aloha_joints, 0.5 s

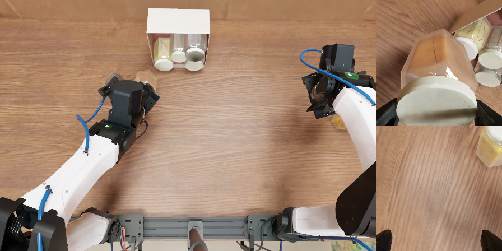R joints -9 95 70 -42 19 63, 372 -367 136, 31 -38 -87, -93 -29 -21, 76. L joints -18 81 41 -2 -9 -60, 377 158 127, 74 -8 -66, 46 -66 59, 64. Camera 63 35 791, 31 -2 -95, 0 -100 2
[-0.315, 1.420, 0.719, -0.030, -0.151, -1.042, 0.68, -0.149, 1.666, 1.216, -0.726, 0.324, 1.100, 0.82]

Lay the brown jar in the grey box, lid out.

[-0.449, 1.554, 0.534, 0.660, -0.329, -0.886, 0.24, -0.382, 1.829, 1.447, -0.956, 0.255, 1.056, 0.82]
